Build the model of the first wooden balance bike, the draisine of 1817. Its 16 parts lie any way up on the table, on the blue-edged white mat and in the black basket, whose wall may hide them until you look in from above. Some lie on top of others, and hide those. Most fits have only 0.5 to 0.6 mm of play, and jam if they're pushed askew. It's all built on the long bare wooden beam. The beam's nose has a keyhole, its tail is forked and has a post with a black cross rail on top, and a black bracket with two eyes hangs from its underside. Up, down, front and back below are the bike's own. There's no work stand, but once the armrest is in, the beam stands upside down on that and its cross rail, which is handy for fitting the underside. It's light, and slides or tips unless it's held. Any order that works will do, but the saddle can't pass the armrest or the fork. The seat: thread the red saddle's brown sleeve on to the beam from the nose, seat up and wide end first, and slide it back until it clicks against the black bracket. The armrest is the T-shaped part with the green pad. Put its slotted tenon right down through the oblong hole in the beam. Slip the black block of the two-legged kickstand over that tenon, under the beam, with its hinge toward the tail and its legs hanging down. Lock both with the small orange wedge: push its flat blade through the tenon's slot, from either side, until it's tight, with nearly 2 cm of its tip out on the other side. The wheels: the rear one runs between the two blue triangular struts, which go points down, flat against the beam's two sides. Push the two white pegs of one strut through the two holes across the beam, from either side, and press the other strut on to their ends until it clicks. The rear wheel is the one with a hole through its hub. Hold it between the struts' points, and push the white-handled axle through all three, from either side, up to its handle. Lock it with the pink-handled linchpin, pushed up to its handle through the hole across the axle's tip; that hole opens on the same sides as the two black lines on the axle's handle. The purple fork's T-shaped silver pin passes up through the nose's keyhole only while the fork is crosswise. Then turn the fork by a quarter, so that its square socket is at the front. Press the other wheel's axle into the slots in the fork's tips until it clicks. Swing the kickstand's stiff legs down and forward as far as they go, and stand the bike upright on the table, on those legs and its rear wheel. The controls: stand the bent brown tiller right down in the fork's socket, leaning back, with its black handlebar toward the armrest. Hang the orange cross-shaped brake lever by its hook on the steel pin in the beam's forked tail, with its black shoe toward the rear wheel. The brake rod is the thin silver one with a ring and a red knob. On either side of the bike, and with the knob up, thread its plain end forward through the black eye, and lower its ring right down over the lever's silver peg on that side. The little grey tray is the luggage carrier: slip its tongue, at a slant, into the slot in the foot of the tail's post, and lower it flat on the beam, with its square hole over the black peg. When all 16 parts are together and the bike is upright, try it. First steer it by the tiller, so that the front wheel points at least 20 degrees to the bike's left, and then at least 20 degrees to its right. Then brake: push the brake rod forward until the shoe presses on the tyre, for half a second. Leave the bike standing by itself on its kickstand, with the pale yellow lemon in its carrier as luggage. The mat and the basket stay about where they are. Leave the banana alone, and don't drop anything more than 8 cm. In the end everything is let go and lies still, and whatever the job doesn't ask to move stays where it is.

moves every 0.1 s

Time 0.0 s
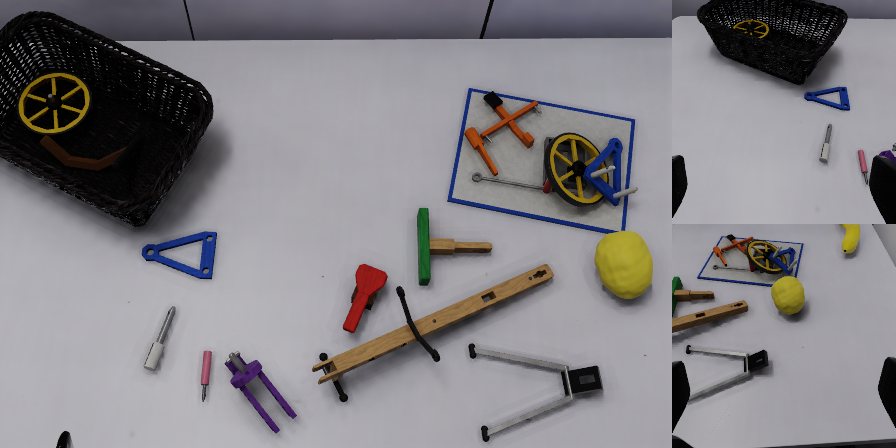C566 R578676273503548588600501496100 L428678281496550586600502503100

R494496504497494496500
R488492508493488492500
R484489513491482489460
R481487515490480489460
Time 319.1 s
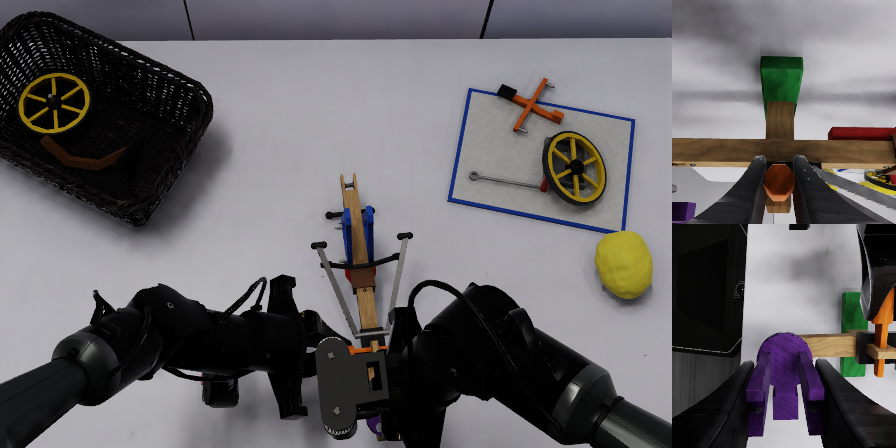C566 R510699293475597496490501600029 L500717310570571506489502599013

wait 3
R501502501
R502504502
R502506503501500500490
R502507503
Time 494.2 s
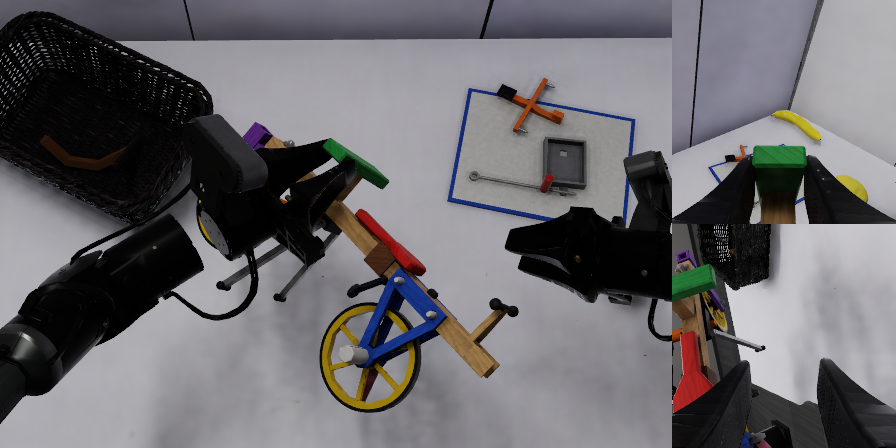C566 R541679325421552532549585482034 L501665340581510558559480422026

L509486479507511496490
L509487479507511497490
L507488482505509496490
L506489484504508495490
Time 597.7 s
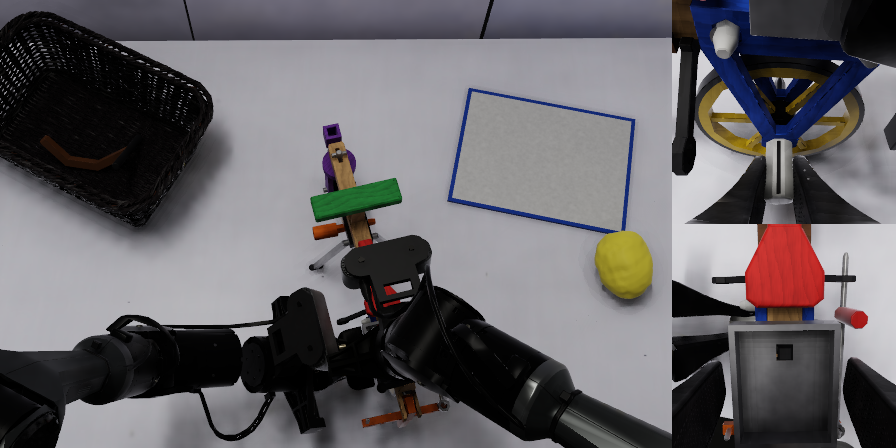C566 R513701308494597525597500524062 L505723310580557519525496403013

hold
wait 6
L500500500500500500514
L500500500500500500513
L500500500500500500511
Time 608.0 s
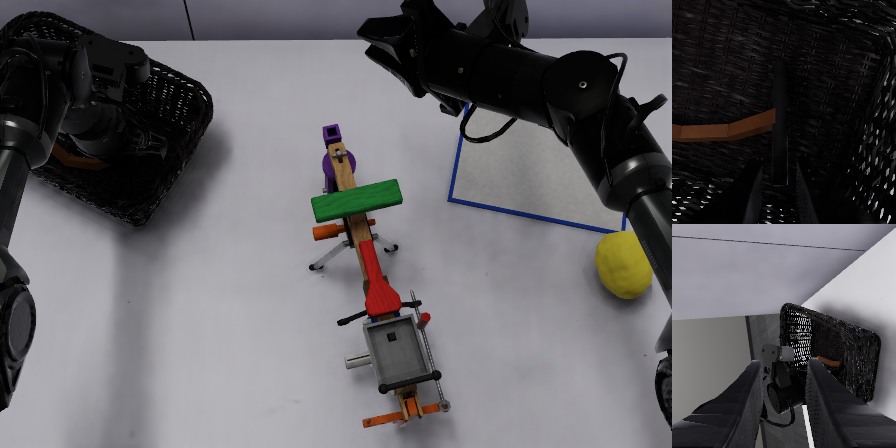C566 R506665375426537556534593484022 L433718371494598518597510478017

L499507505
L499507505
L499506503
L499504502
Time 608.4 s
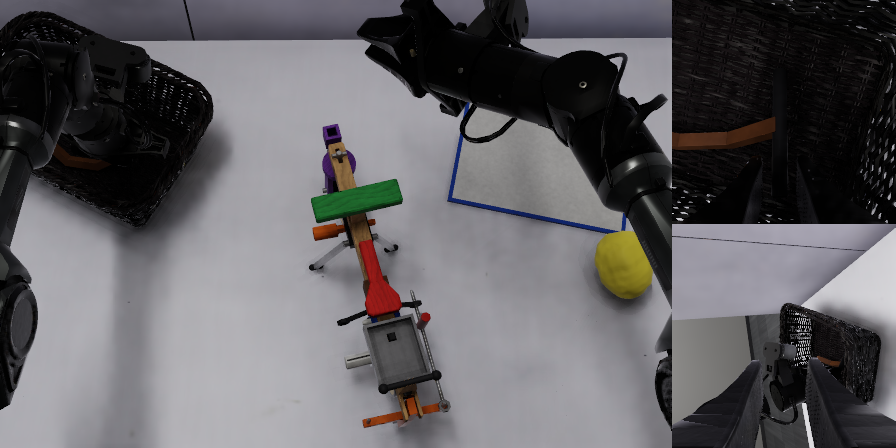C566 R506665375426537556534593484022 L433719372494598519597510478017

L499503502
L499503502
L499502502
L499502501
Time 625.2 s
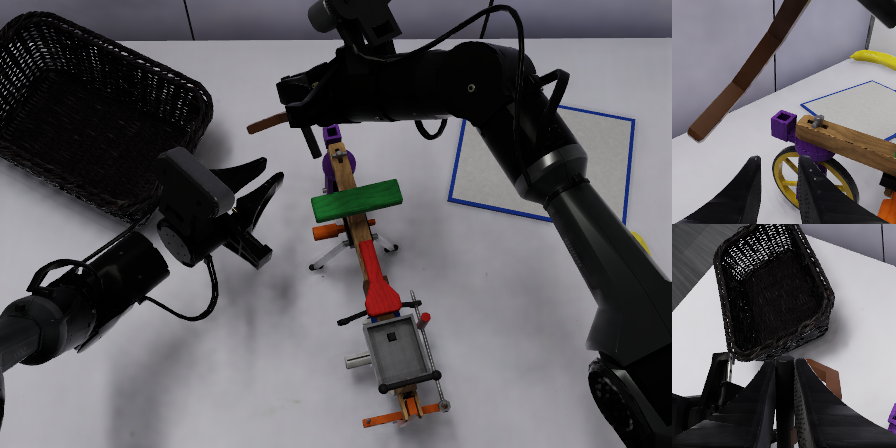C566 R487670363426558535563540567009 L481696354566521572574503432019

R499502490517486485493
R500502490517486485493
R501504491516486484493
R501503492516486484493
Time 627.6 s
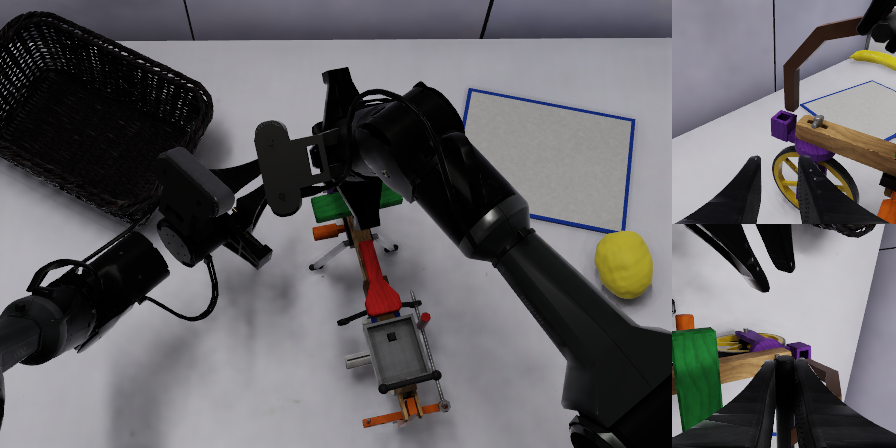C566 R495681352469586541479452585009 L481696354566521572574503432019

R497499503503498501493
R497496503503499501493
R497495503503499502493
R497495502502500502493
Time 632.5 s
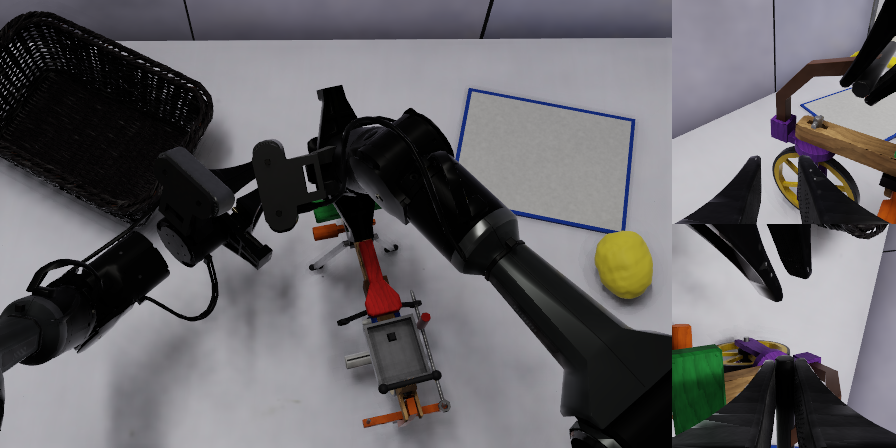C566 R494687353468584544480449583009 L481696354566521572574503432019

R500503500
R500502500
hold
R500502500
R500502500
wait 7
L501503490499504501500
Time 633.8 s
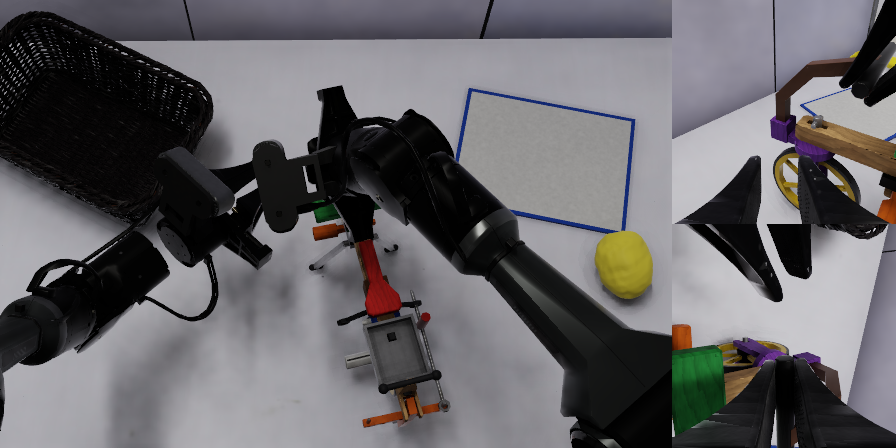C566 R494687353468584544480448583009 L481696354566521572573503432019

R500500500 L502505480498508502500
L503509468497512503509
R500499500 L504511460496515504509
L504509467496512503505
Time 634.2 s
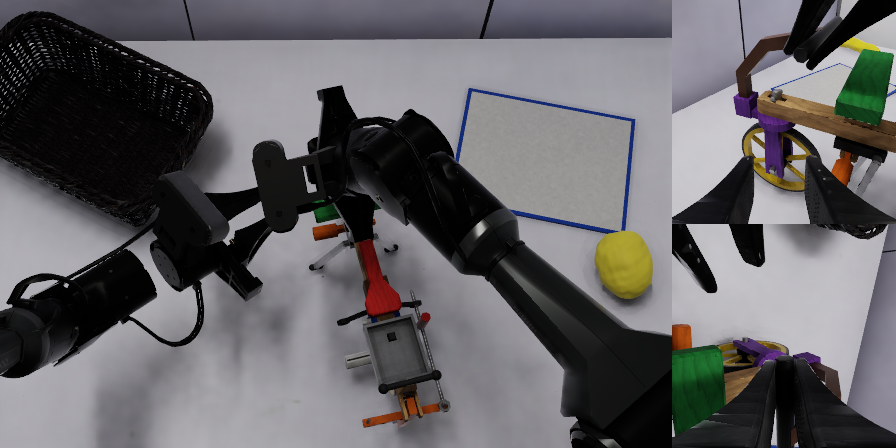C566 R494687353468584544480448583009 L481699344574526563564503423027

L504509465496512502500
L502510463495512502500
L503511459494513503500
L505514457493514504500
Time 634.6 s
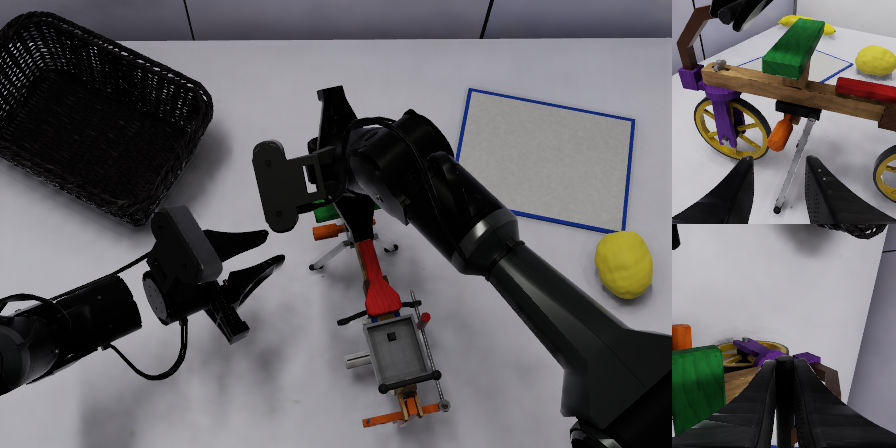C566 R494687353468584544480448583009 L482702332580531551554500416027

L506515457493514504500
L507514460493513503500
L515517466492513505500
L523520471491512507500
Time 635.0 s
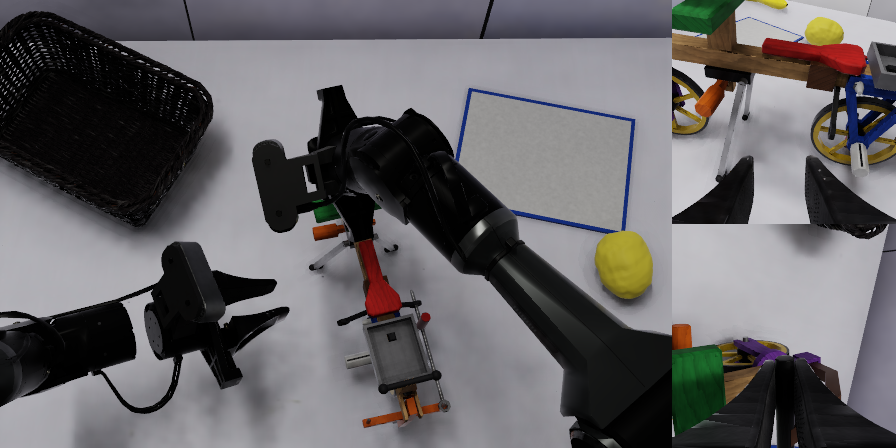C566 R494687353468584544480449583009 L484706320585538536541495409027

L526522477491510508500
L524522482493508509500
L519520487495507509500
L516519489495506508500
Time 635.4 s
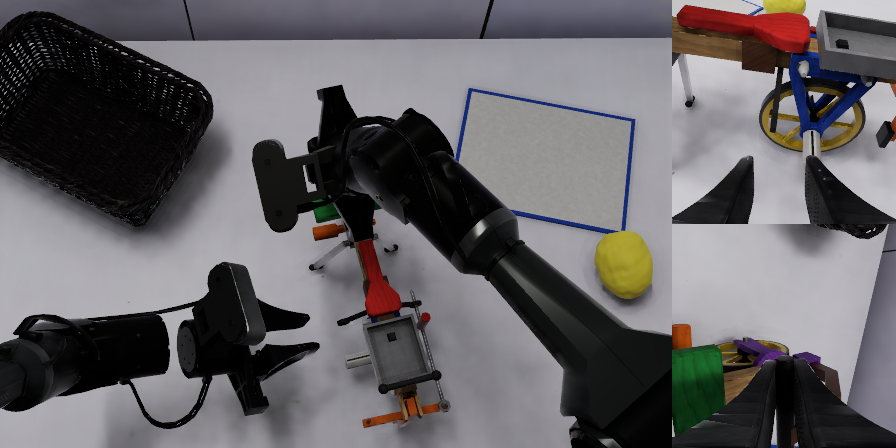C566 R494687353468584544480449583009 L492711313585547524532491405027

L513517491496504507500
L509514494497503506500
L508512496498502505500
L506511497498502505500
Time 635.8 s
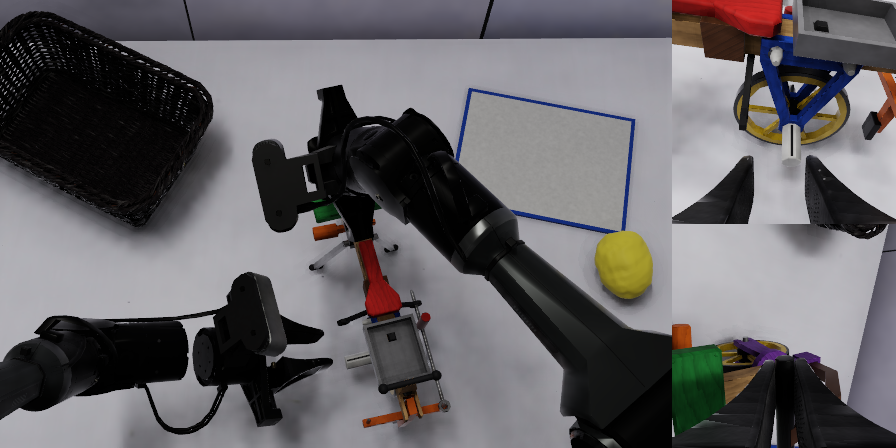C566 R494687353468584544480449583009 L495714309583552519528490404027

L506511497498502505500
L506511497498502505500
L506511497498502504500
L506511497499502504500
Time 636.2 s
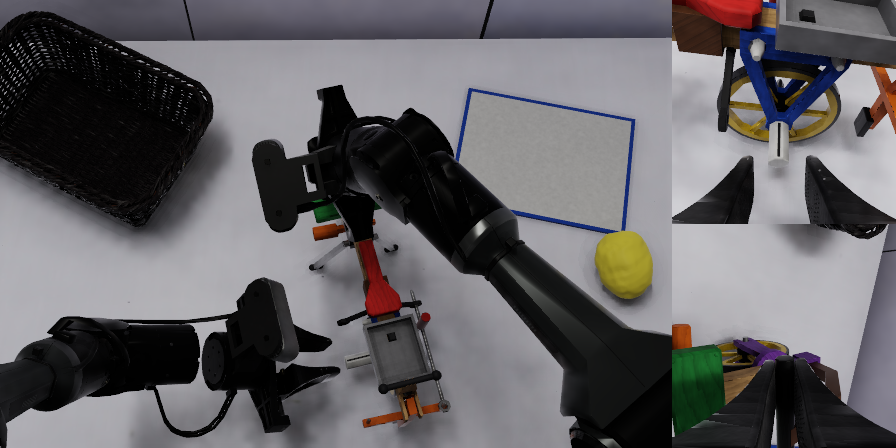C566 R494687353468584544480449583009 L497716308582554516526489404027

L504509499499501504500
L502507501500500503500
L500506502
L500505503
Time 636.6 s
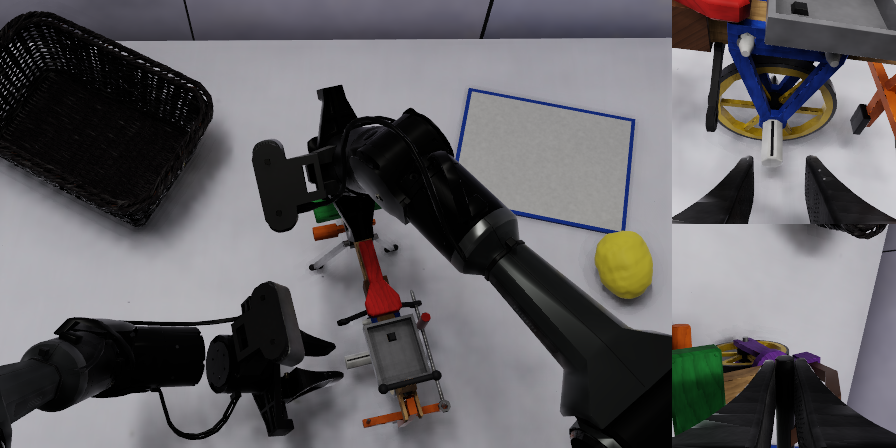C566 R494687353468584544480449583009 L497716307582555515525489404027

L500505503
L500505503
L500504502
L500502502
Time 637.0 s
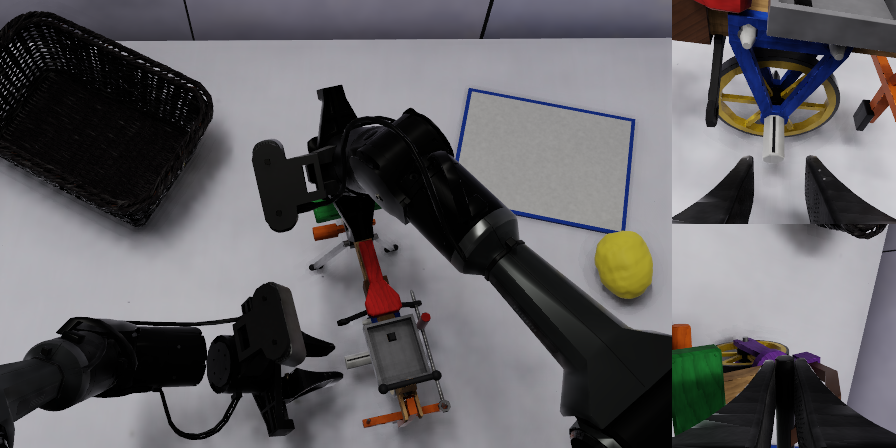C566 R494687353468584544480449583009 L497718307581556516526489404027

L500501502
hold
hold
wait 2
L506504502
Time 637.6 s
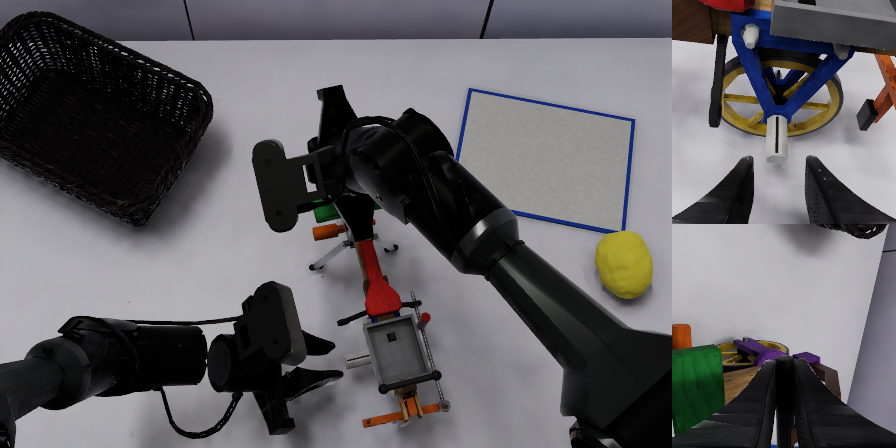C566 R494687353468584544480449583009 L498718308581557516526490404027

L511508504
L510507504
L509506504
L509506503
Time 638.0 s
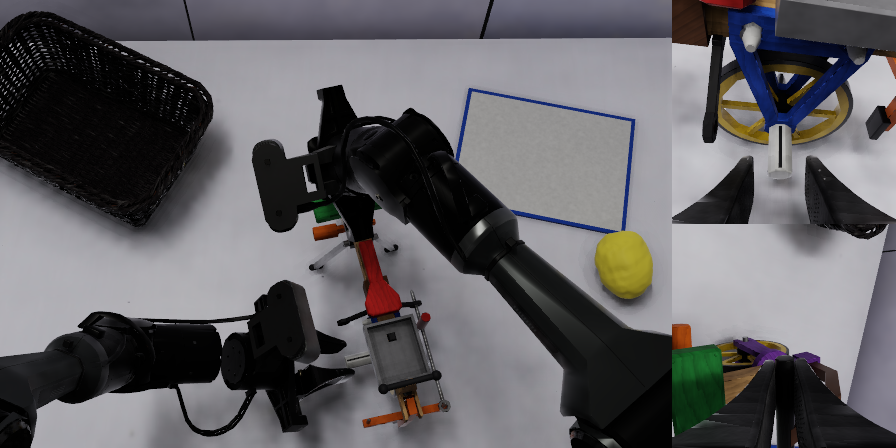C566 R494687353468584544480449583009 L501720309581557516526490404027

L509506503
L507504502
L506504502
L506504501
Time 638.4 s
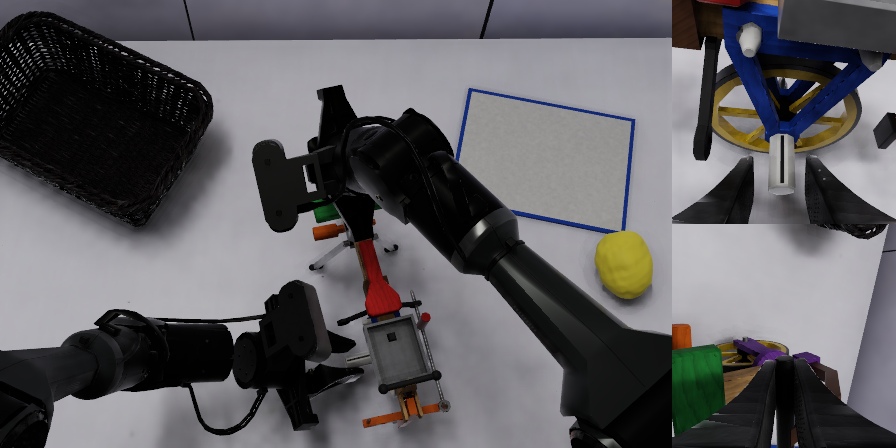C566 R494687353468584544480449583009 L504722309581557516526489404027

L505503501
L505503501
L506503501
L504502501
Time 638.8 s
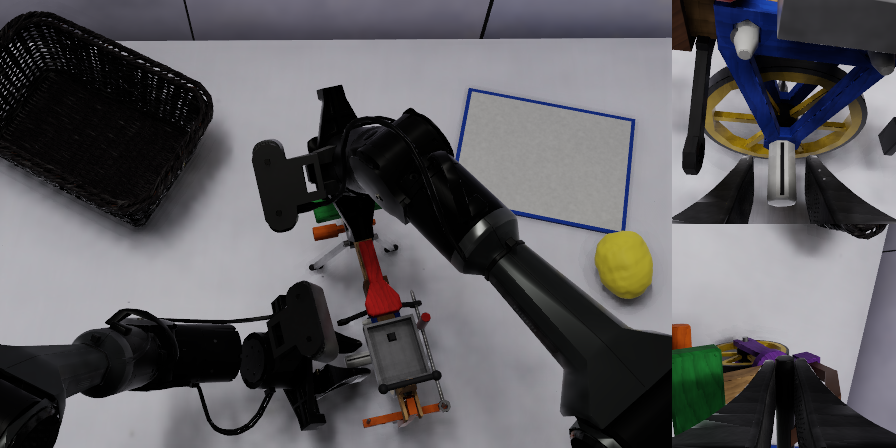C566 R494687353468584544480449583009 L505723310581557516526490404027

L502501501
L501500500500499500473
L501500500500499500473
L500500500500500500487
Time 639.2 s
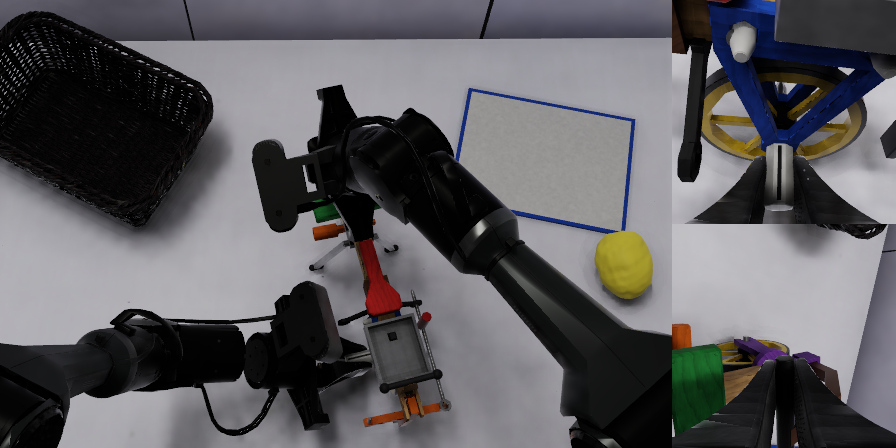C566 R494687353468584544480449583009 L506723310581557516526490404013

L499500500500500500487
L499500499500500500487
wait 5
R502500499501495501493
R505500498502488501493
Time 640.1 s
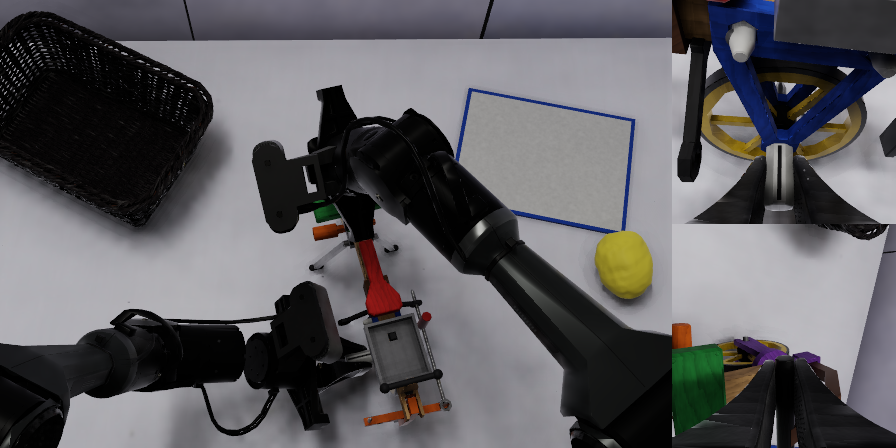C566 R494687352467584543475448582009 L506724310581557516526490404013

R507500497502483501493
R508499498501482501493
R507500498501483501493
R507500499501483501493
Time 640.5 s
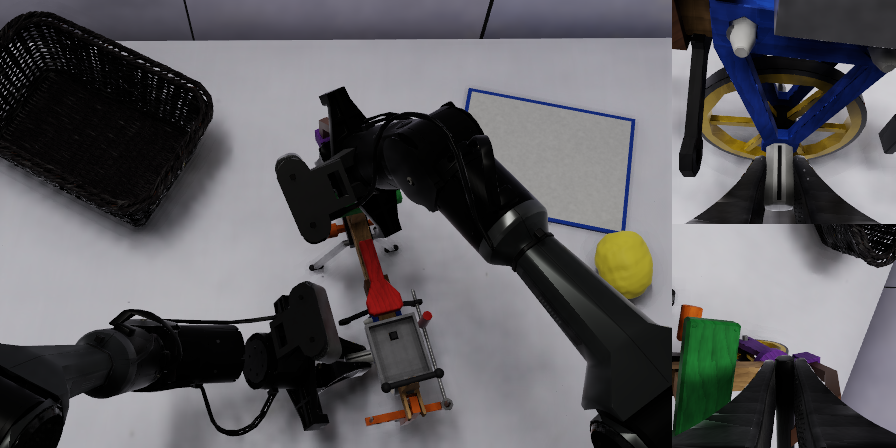C566 R496687352459583537461447575009 L505724310581557516526490404013

R507500499500483501493
R508499499500482501493
R508499499500482500493
R508500499500482500493
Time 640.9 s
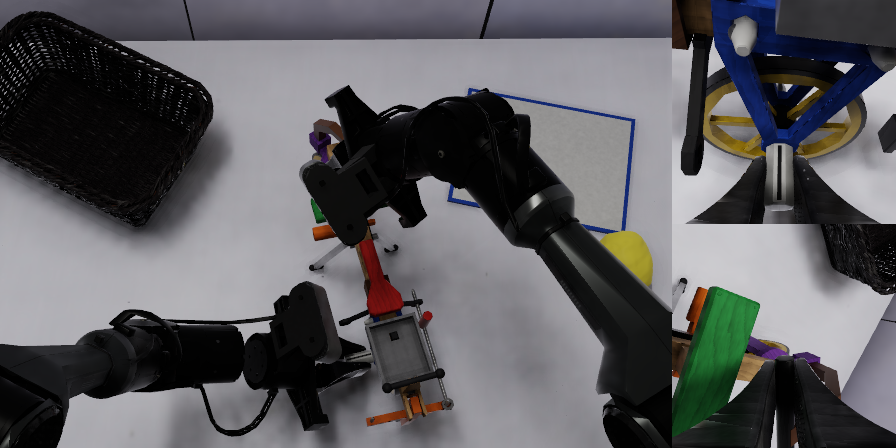C566 R498687351452583527445447564009 L505724310581557516526490404013

R505500499499488500493
R503500500499494501493
hold
hold
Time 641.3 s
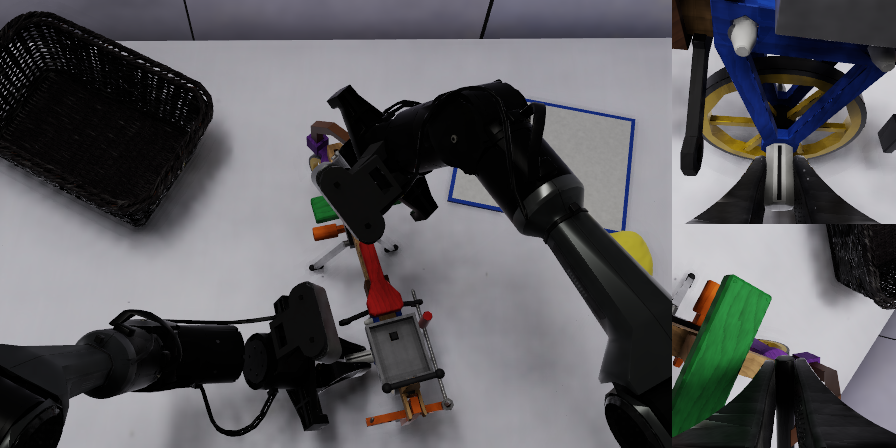C566 R499687351451583525441447561009 L505724310581557516526490404013

hold
hold
hold
hold
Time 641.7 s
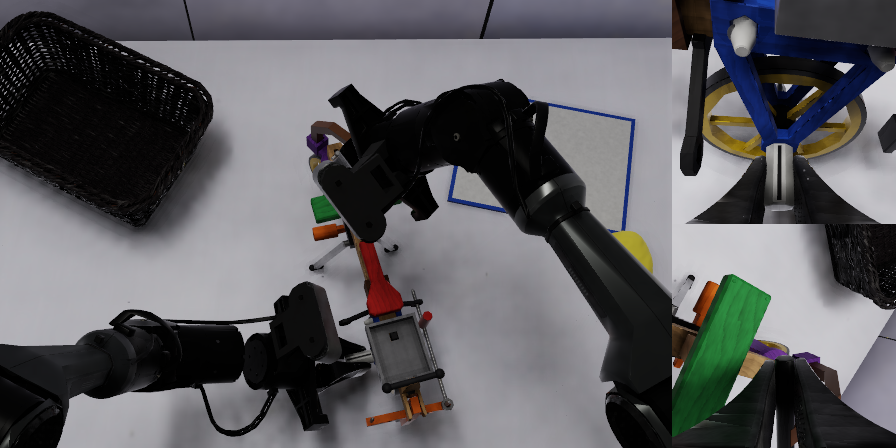C566 R499687351450583524442447562009 L505724310581557516526490404013

hold
hold
hold
R496500499500506500493
R493499499501512500493
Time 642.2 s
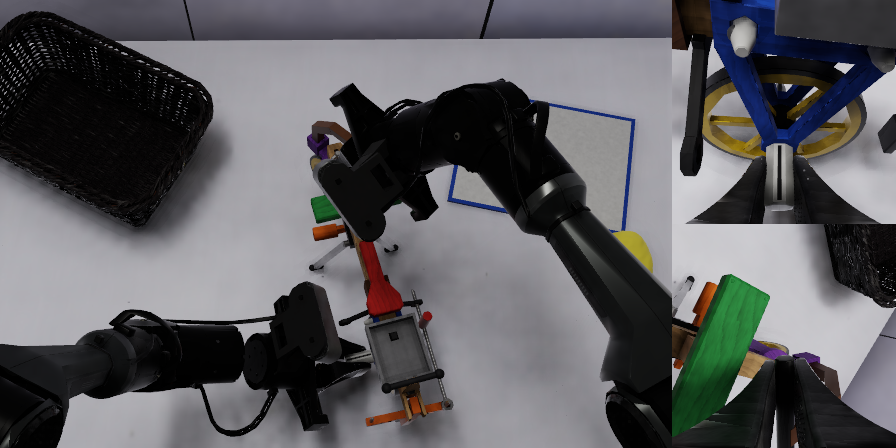C566 R499687352450583525444447564009 L505724310581557516526490404013

R491499499501518501493
R490499499501520500493
R491499501501521501493
R492499502501521501493
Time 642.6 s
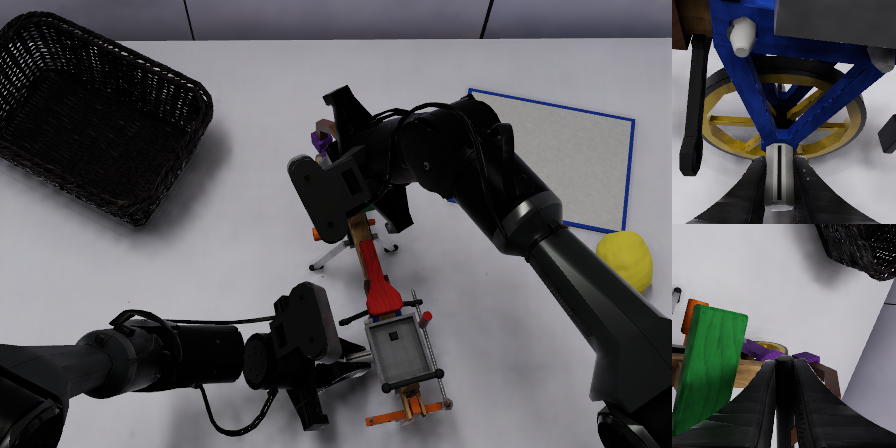C566 R496687352457583534459448575009 L505724310581557516526490404013

R492499502501520501493
R492499502501520501493
R492499503501520501493
R492499503501521500493
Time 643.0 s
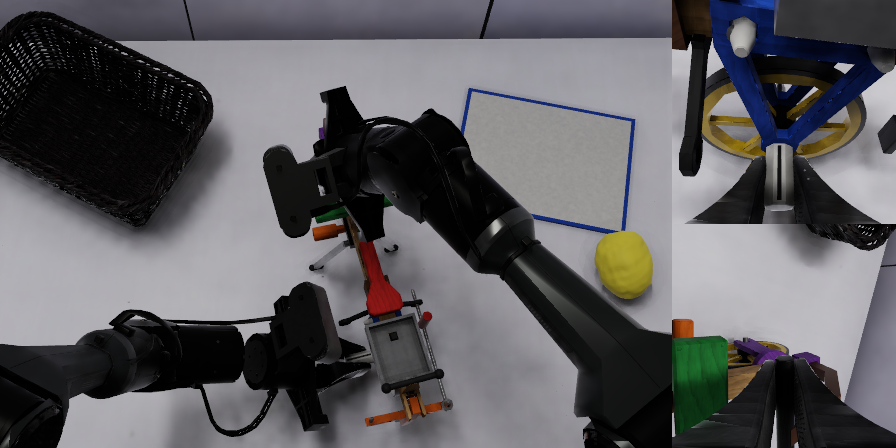C566 R494687352465583543477447582009 L505724309581557516526490404013

R491499504501520500493
R492498504501520500493
R493498504501520500493
R494499504501520500493
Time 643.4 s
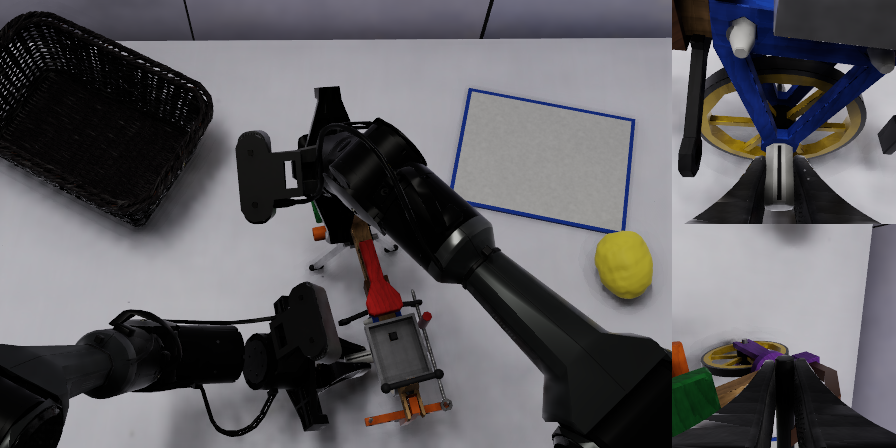C566 R492687354475583550496448585009 L505724309581557516526490404013

R494499505501520500493
R494498505501520500493
R495498505501520500493
R495498505501520500493
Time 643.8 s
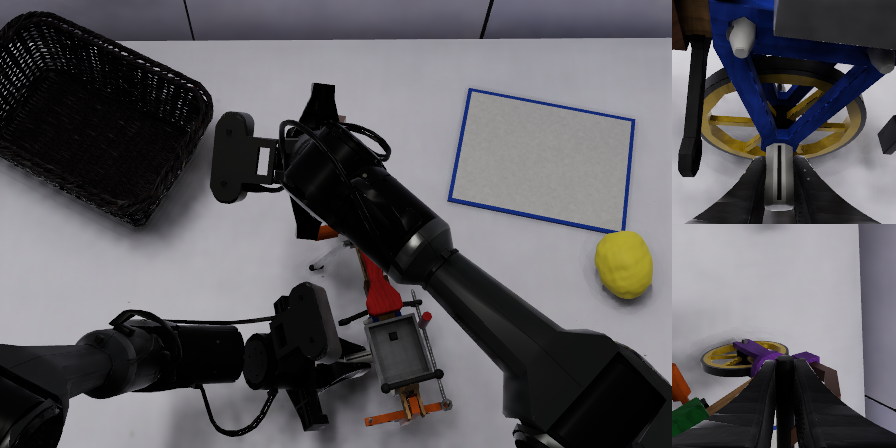C566 R490687355487583554515448584009 L505724309581557516526490404013

R497498503501514500493
R499498502501508500493
R499499500
R499498500
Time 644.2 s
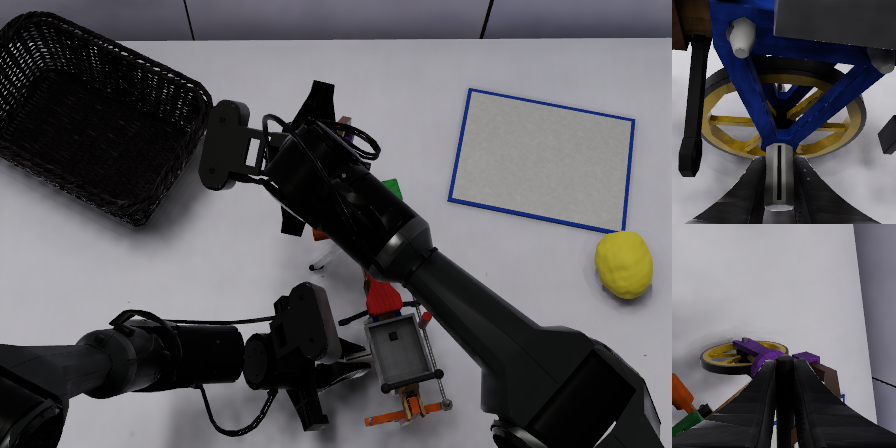C566 R490687356492583555523448583009 L505724309581557516526490404013

R499498500
R498498499
R498499499
R498499500
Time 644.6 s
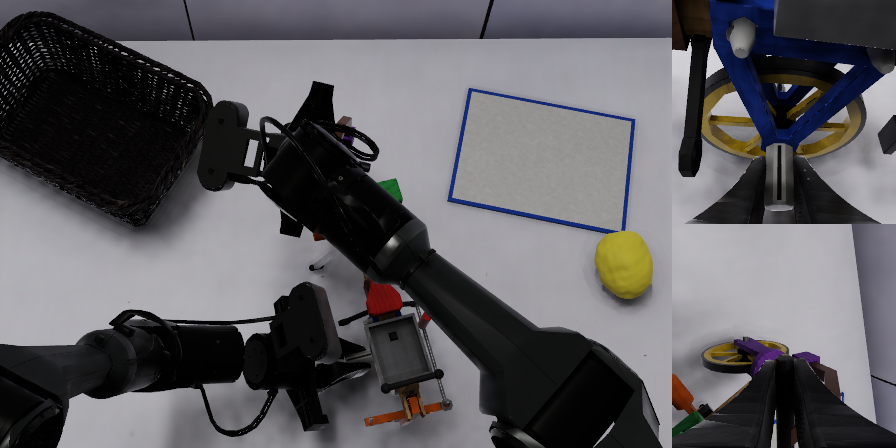C566 R490687356492583555523447582009 L505724309581557516526490404013

hold
hold
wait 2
R502499499501494500493
R504499498501488500493
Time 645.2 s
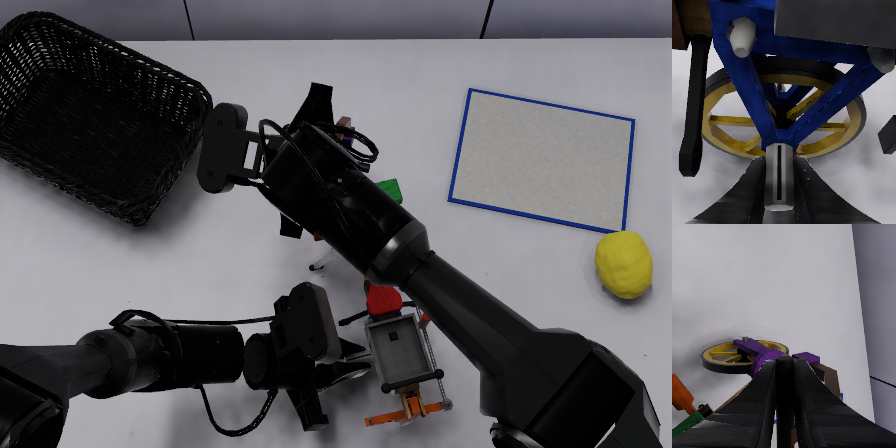C566 R490687356492583556520447582009 L505724309581557516526490404013

R505499496501483500493
R505499496501481501493
R505498497501480501493
R506498497501480501493
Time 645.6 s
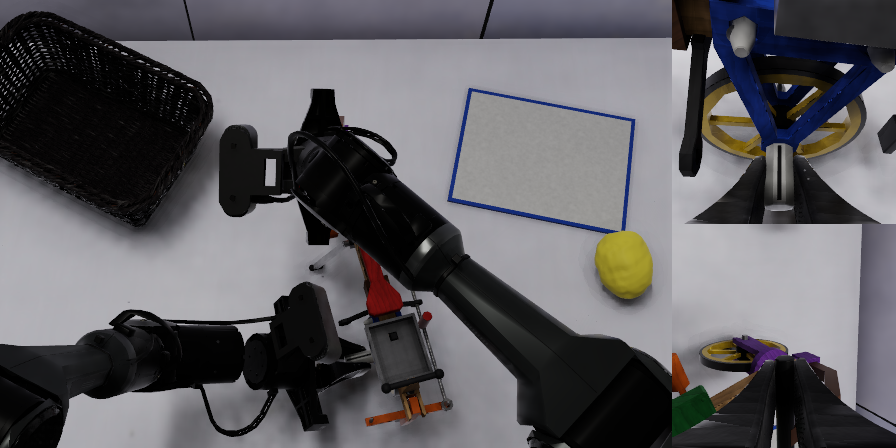C566 R491687354482583553502446584009 L505724309581557516526490404013

R506498497500480501493
R506498497500481501493
R507498497500481501493
R507498498501481502493
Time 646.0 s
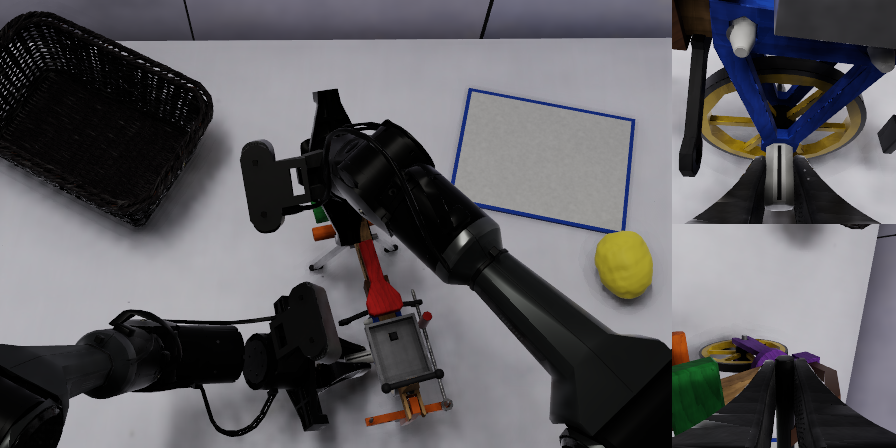C566 R493687353471583547483447583009 L505724309581557516526490404013

R505498499501487502493
R503498500501493502493
R501498501
R501498501
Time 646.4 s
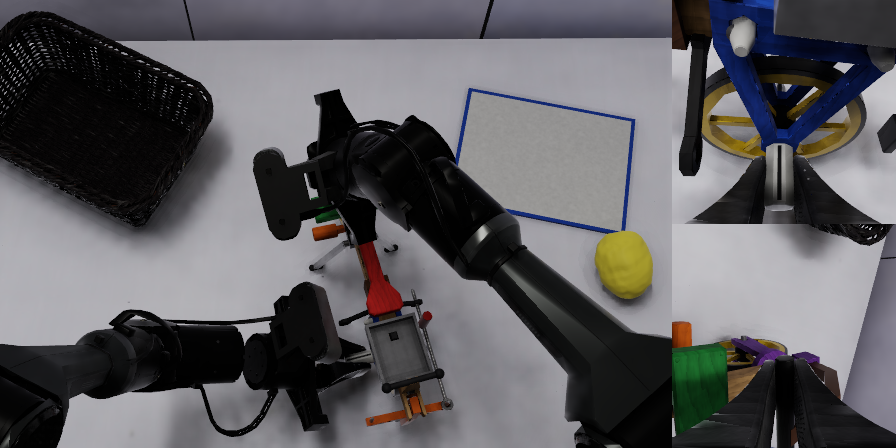C566 R494687352467583545476447581009 L505724309581557516526490404013

R501498501
R501498501
R501498501
R501498501
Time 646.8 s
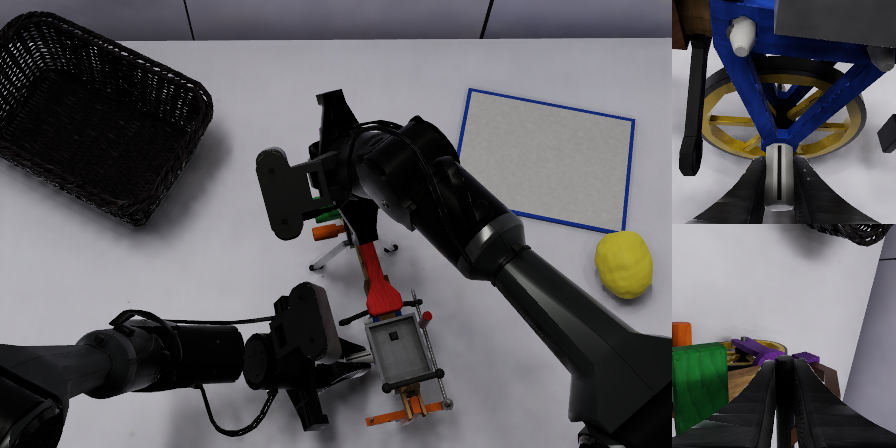C566 R494687352466583545476446581009 L505724309581557516526490404013

R500498501
R500498501
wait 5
R500499501500500500514
R500499501500500500511
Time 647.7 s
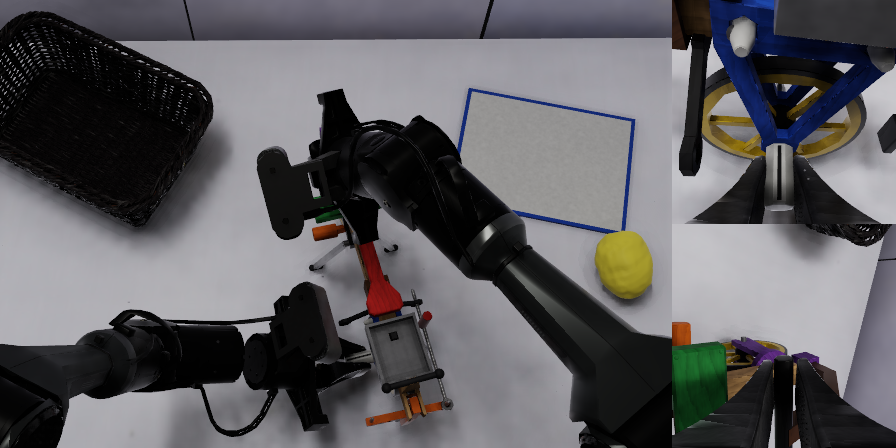C566 R494687352466582545477446581015 L505724309581557516526490404013

R500499501500500500508
hold
hold
hold
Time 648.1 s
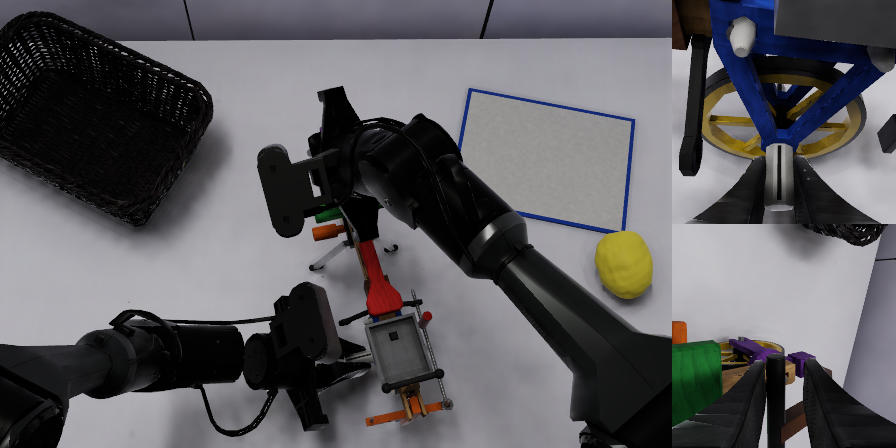C566 R494686353465582545477446581019 L505724309581557516526490404013

hold
R500502499
R500502499
R501502499
R501502499
hold
R500502499
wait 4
R504493493
R508485487
R513482483496505504500
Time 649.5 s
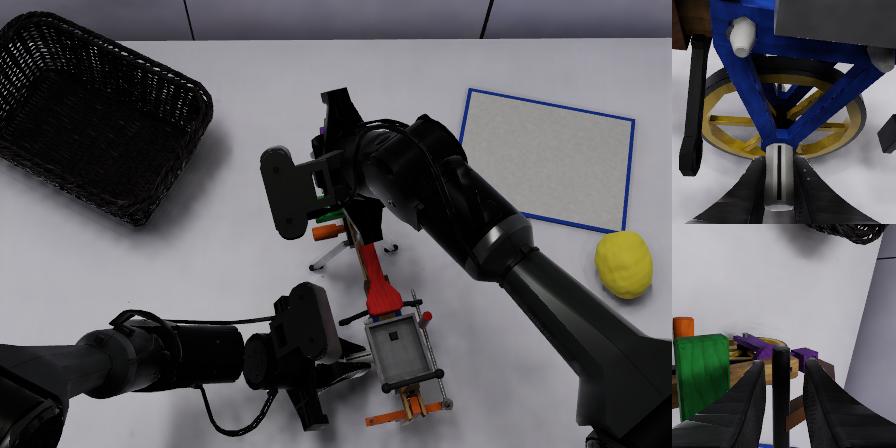C566 R495684351466583545477446581019 L505724309581557516526490404013

R516482482492510507500
R515490485489515510500
R514497488487518511500
R513501490486519511500
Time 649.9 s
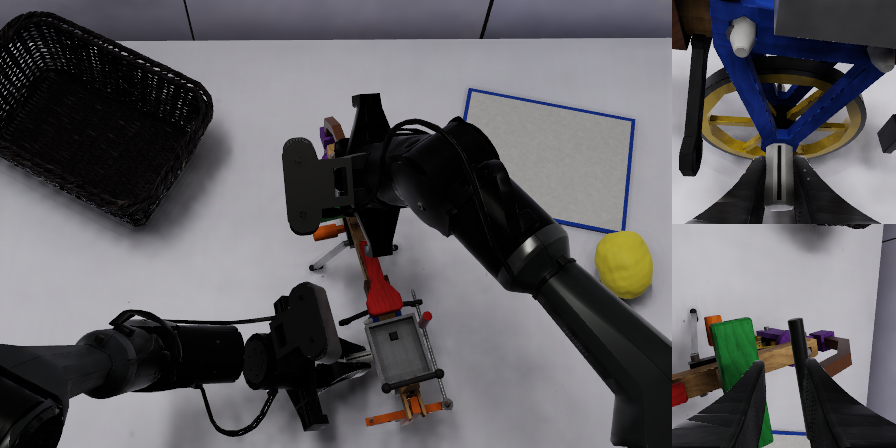C566 R499681346464584541495454589019 L505724309581557516526490404013

R512502490486519511500
R511502490486518511500
R511501490487518511500
R511501490487519511500
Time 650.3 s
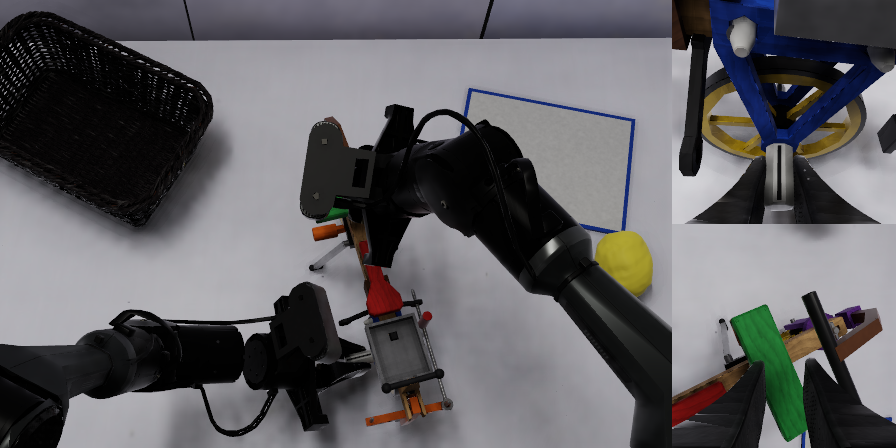C566 R503683343462585536518468593019 L505724309581557516526490404013

R511501490487519511500
R510500491486519511500
R510500491486519511500
R509500490486519510500
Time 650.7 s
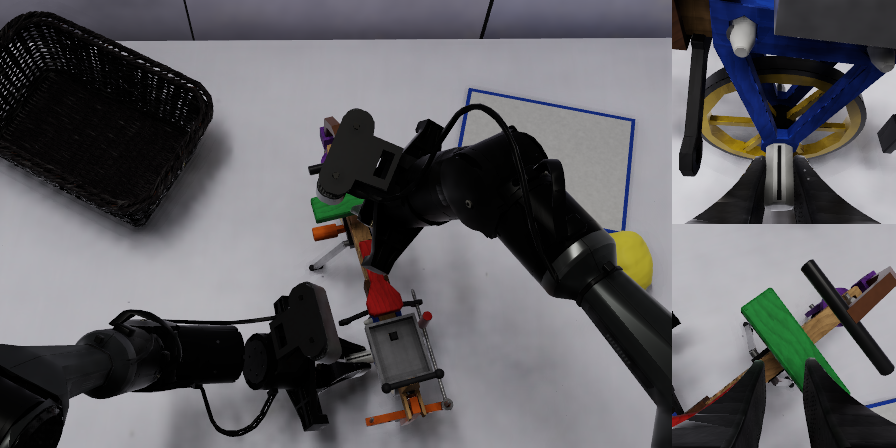C566 R506684340459585532540485590019 L505724309581557516526490404013

R509500490486519510500
R509500490486519510500
R510500490486519510500
R509500490487519509500
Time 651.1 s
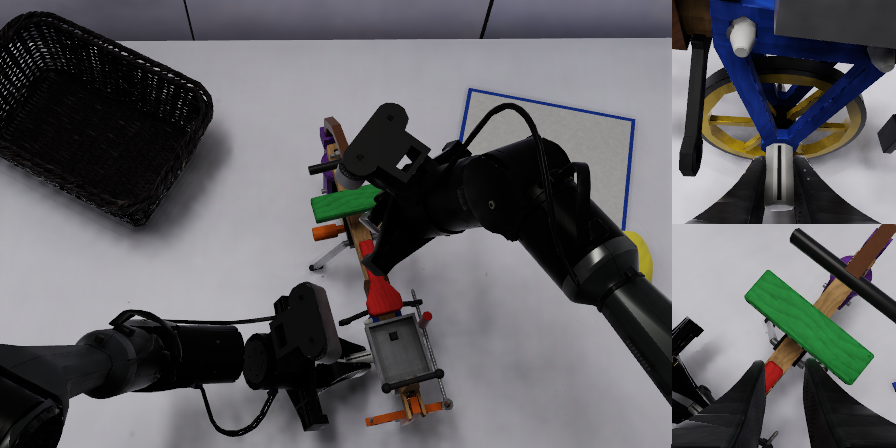C566 R508684337456585529559503581019 L505724309581557516526490404013

R509500490487518509500
R509500490486518509481
R509500490486519509481
R509500490486519509494
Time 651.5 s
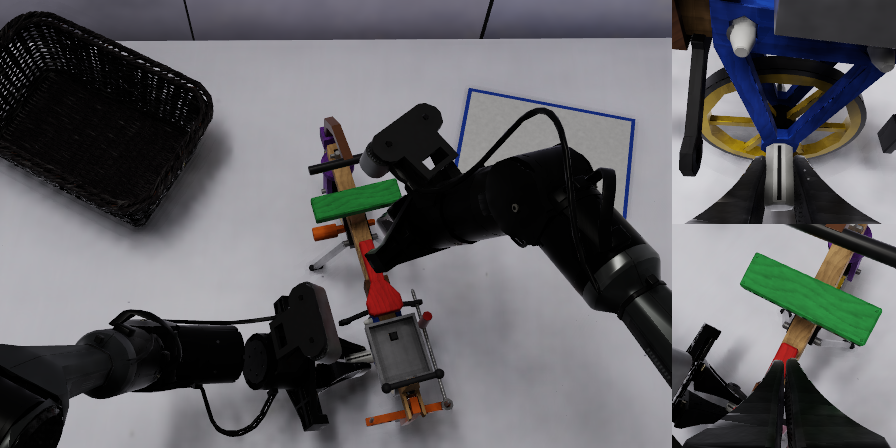C566 R511685333453585525575522563000 L505724309581557516526490404013

R508499490486519509500
R508499490486519509500
R508500489485519509500
R508501490485519509500
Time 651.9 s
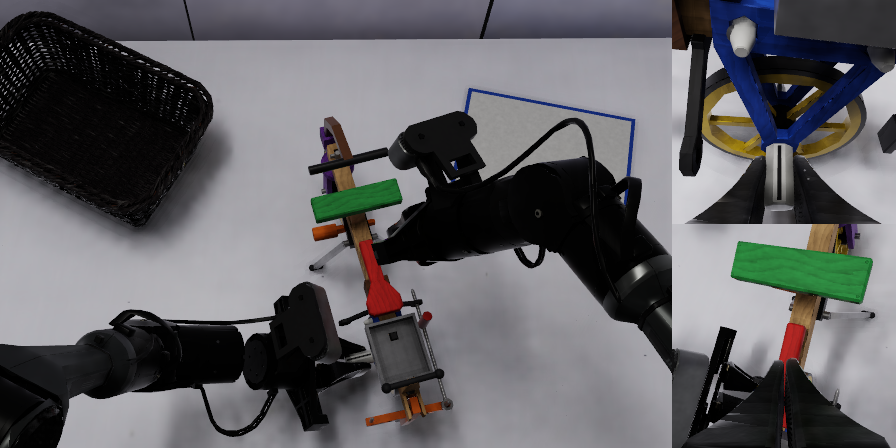C566 R513685331450584523582537544000 L505724309581557516526490404013

R508502491486518508500
R508504491486518508500
R508505491486519508500
R508506491486519507500
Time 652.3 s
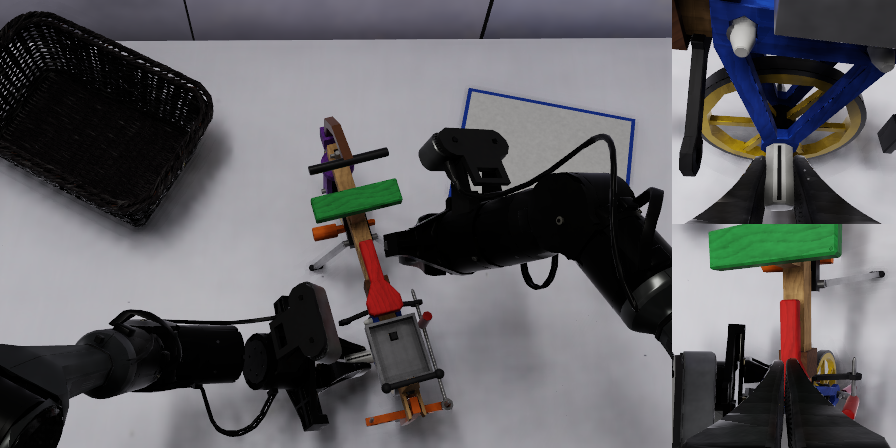C566 R515687327448583520585549519000 L505724309581557516526490404013

R508506493486519507500
R508505494487520507500
R509505494487520507500
R509505495487520507500
